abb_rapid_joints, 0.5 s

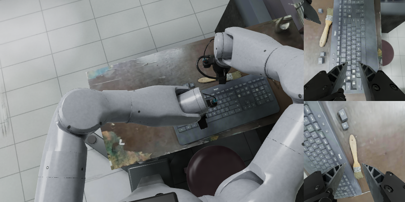R joints 19 -48 -67 -80 50 24 41, 416 -365 75, -2 -12 -99, 97 -24 1, 39. L joints 5 -104 26 -80 -104 43 15, 276 -246 82, 5 -34 -94, -99 -13 -1, 27. Camera 142 -29 990, 23 -5 -97, -21 -98 0
T_ROB_R: MoveAbsJ [19.1,-47.6,-67.1,-80.4,49.9,24.0,41.1], vmax, fine, tool0;
T_ROB_R: g_MoveTo 39.4;
T_ROB_L: MoveAbsJ [5.2,-103.5,26.5,-79.8,-104.1,43.0,14.6], vmax, fine, tool0;
T_ROB_L: g_MoveTo 26.5;

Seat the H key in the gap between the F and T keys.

T_ROB_R: MoveAbsJ [19.5,-47.6,-67.3,-80.8,49.8,24.1,41.3], vmax, fine, tool0;
T_ROB_R: g_MoveTo 40.2;
T_ROB_L: MoveAbsJ [4.9,-103.4,26.2,-80.3,-104.4,43.1,14.6], vmax, fine, tool0;
T_ROB_L: g_MoveTo 26.4;
